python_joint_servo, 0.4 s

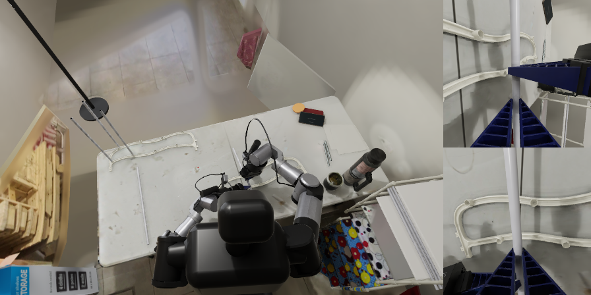R joints -65 -37 57 -67 -79 74 -67, 422 -111 98, 0 24 -97, 24 -94 -24, 11. L joints -19 15 -36 -87 56 31 52, 375 -115 101, 44 -77 -46, 12 -45 88, 11. Camera -90 33 1447, 47 -1 -88, -6 -100 -2
right.servo_j([-1.127, -0.650, 1.001, -1.170, -1.372, 1.298, -1.162])
right.gripper.move(0.011)
left.servo_j([-0.325, 0.257, -0.632, -1.523, 0.979, 0.543, 0.912])
left.gripper.move(0.011)

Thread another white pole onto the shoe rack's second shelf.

right.servo_j([-1.127, -0.650, 1.003, -1.173, -1.374, 1.297, -1.160])
right.gripper.move(0.000)
left.servo_j([-0.325, 0.257, -0.634, -1.524, 0.979, 0.538, 0.910])
left.gripper.move(0.034)
